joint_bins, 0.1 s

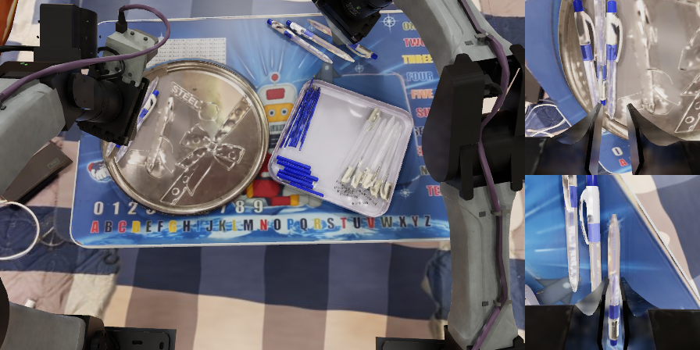R joints 13 147 129 -52 -20 -41, 534 -96 23, 26 41 -88, 84 -54 -1, 10. L joints 0 95 58 -31 7 22, 336 245 55, 37 -12 -92, -38 -92 -3, 25. Camera 53 8 733, 30 3 -95, 4 -100 -2

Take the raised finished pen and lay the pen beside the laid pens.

128 127 128 128 128 128 70 128 128 128 128 128 128 74
